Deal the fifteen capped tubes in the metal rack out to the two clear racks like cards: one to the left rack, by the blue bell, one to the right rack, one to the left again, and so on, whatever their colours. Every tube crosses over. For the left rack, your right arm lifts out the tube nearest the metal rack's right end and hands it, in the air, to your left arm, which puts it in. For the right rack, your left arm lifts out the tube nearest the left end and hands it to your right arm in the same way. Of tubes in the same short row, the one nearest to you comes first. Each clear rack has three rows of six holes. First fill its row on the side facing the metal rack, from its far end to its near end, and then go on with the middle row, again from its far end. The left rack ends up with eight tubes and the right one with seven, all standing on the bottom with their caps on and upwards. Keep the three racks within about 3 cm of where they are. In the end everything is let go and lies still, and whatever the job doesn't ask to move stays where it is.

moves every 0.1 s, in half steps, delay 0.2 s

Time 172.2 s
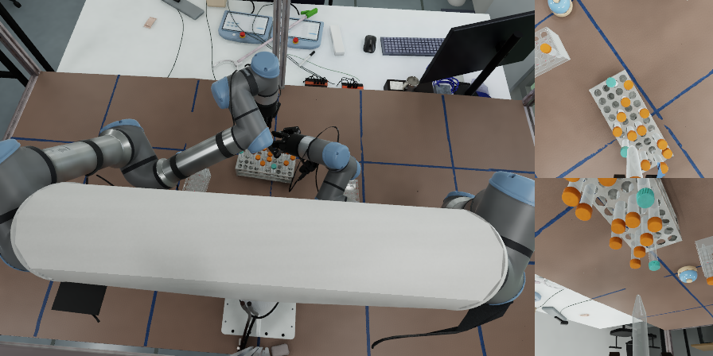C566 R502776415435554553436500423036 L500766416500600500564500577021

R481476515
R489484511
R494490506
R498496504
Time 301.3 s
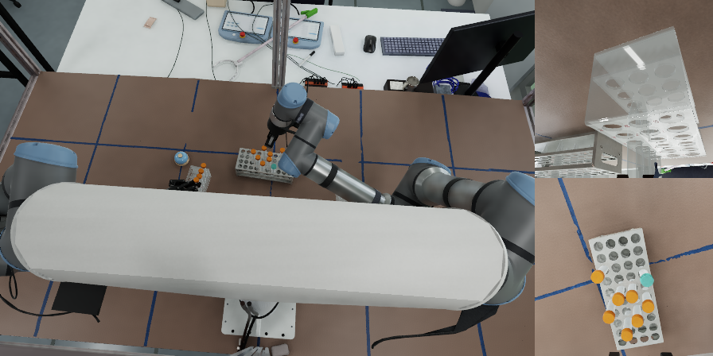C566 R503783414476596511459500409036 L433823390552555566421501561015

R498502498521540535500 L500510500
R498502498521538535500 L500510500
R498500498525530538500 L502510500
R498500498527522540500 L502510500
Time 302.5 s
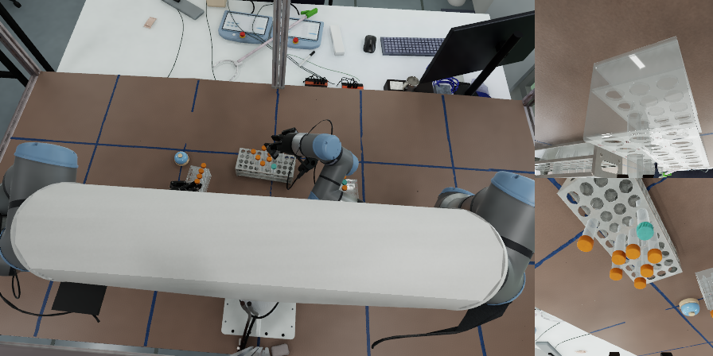C566 R502784414441565548437500423036 L433826390551556565421501561015

R502500498509500513500 L500504502
R500500498504500506500
hold
hold
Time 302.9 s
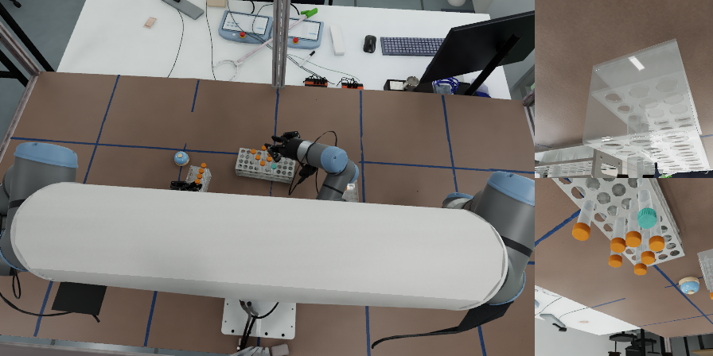C566 R503784414435555553437500423036 L433827390551556565421501561015

hold
hold
hold
L500500500498500500514
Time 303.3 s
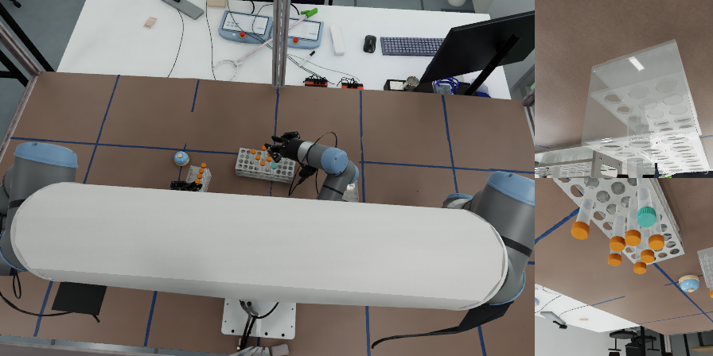C566 R503784414435555553437500423036 L433827390551556565421500561015

L500498500498500500514
L493494490498500500514
L487488483500500500514
L482482477494500504508
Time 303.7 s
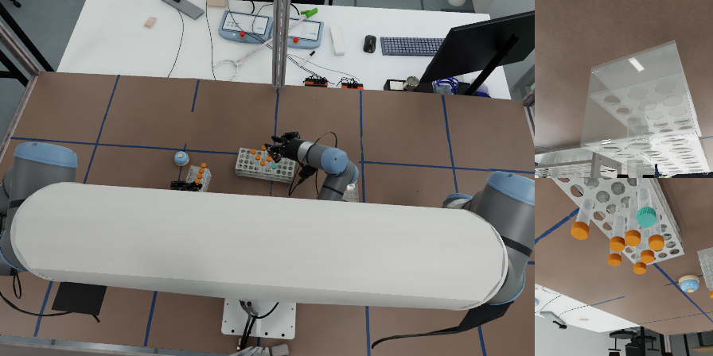C566 R503784414435555553437500423036 L433827390551557565421501561020

L480476473491500509500
L482472477477500518500
L484468479466500527500
L487464485458500531500
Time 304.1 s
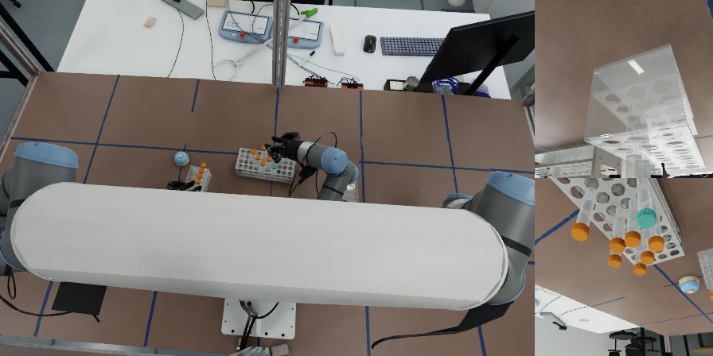C566 R503785414435555553437500423036 L432825388549560563421501561029

L489460489455500536500
L491458493455508538500
L492456495455514538500
L496454496457522537500
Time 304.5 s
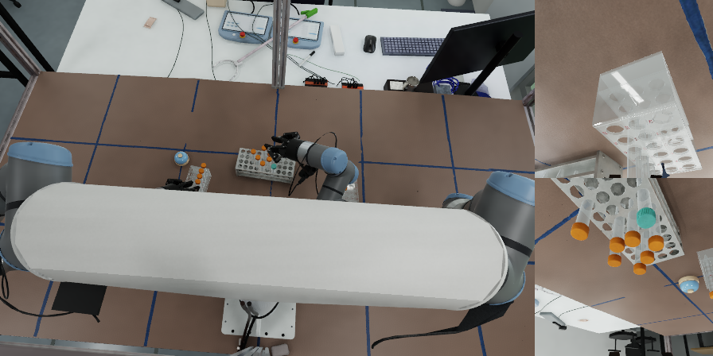C566 R502785414435555553437500423036 L430821386540576551421500561029

L498454496459530537500
L500454496461536537500
L502456498463540537500
L504456498467542537500
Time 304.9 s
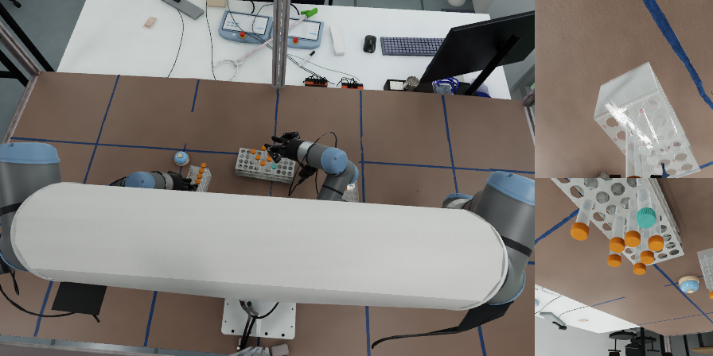C566 R502785414435555553437500423036 L430816386530589533427499569029

L508456499469544536500
L510458499471546538500
L512458501471546540500
L510468499478536530500
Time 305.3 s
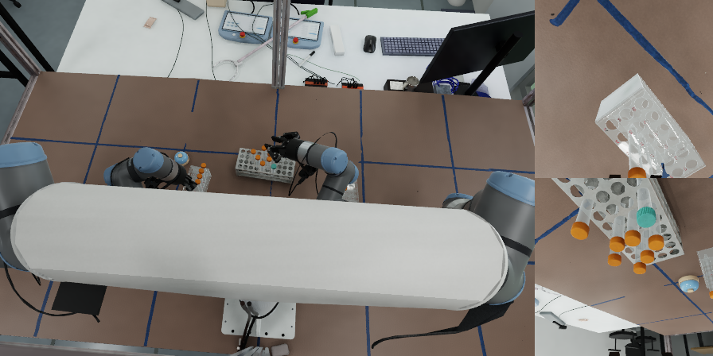C566 R502784414435555553437500423036 L430812386519597515441499581029

L508476499485524519500
L504484500491514511500
L502490500496506504500
L502494500
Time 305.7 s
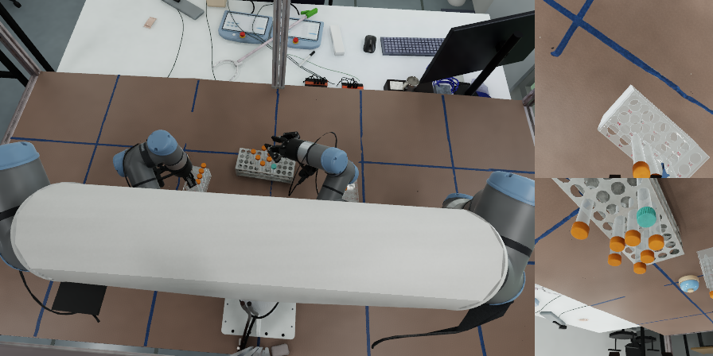C566 R502784414435555553437500423036 L431808386509599504453500588029

hold
hold
hold
hold
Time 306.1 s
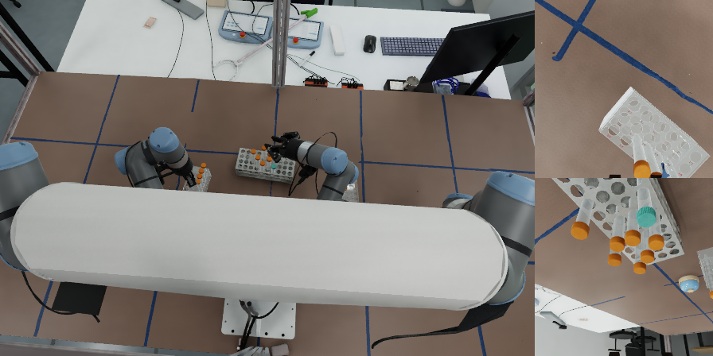C566 R502784414435555553437500423036 L431807386508600504454501589029

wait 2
L504506504500502500500
L517514517500510502500
L539528535500520504500
L565542559500532506500
L592552581499544508500
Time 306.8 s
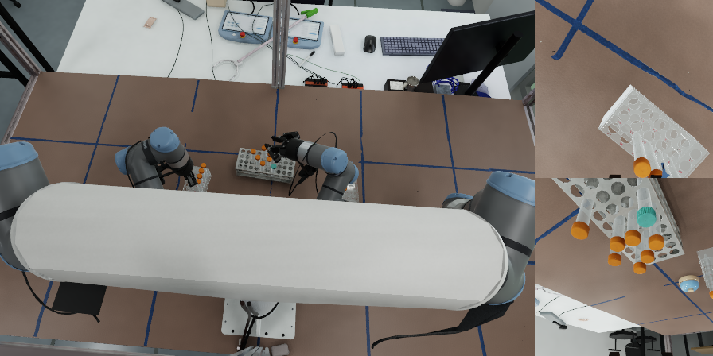C566 R502784414435555553437500423036 L433808387508600504456500590029

L618556599499554510500
L643554611499564510500
L662546620497570510500
L676532621497574510500
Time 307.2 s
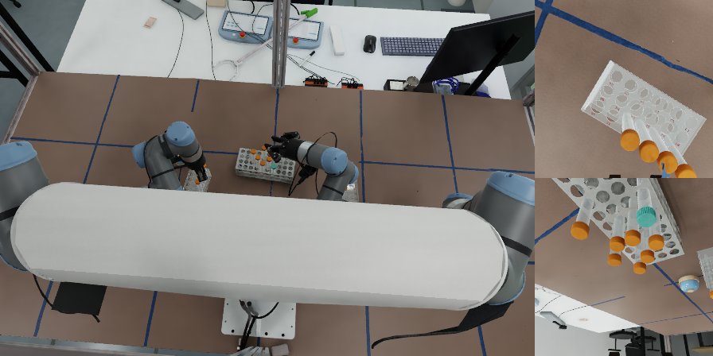C566 R502784414435555553437500423036 L444814397505600503474499597029

L682516619497574510500
L679500611495572510500
L670486599495566508500
L653478585495560508500
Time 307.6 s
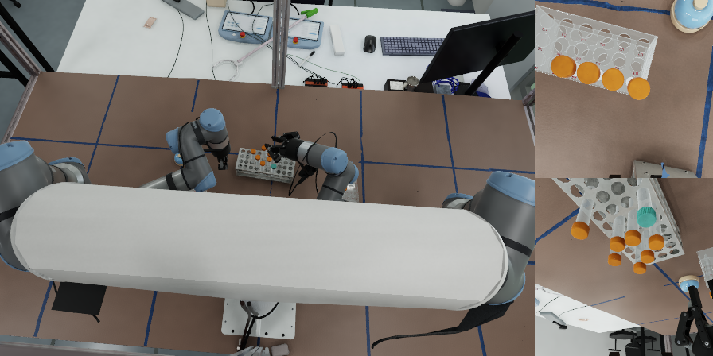C566 R502784414435555553437500423036 L466818411502600500505500600029

L627474567494550506500
L594476547496536504500
L560484529498524502500
L533490518498514502500
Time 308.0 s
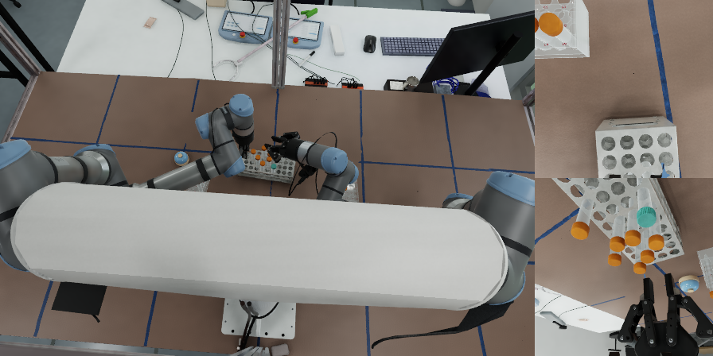C566 R502784414435555553437500423036 L483816421498600498528502596029

L517494509498506500500
L506498506
L502498504
hold
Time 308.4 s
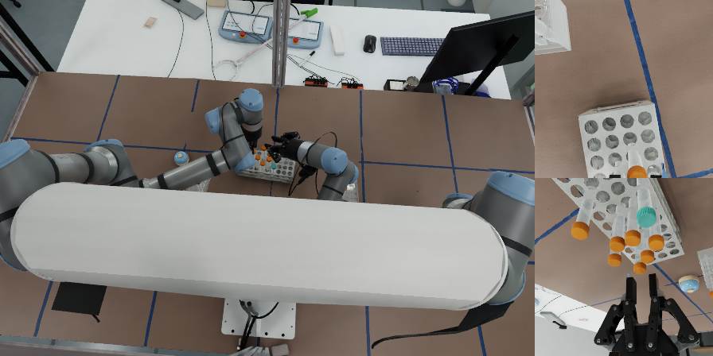C566 R502784414435555553437500423036 L488815423498600498534503594029

hold
hold
hold
hold
